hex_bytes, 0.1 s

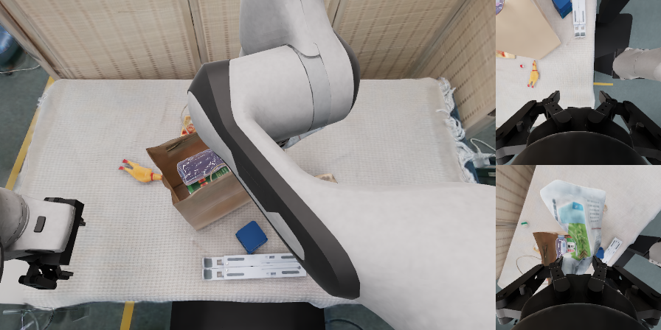R 23 526 295, -3 100 1, 50 3 -86, 58. L -331 580 77, 1 100 -4, -2 -4 -100, 85. Camera 871, -1 92 39, 100 1 0

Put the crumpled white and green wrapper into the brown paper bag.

6CF77680F7F580180FC2E800800800800800800003
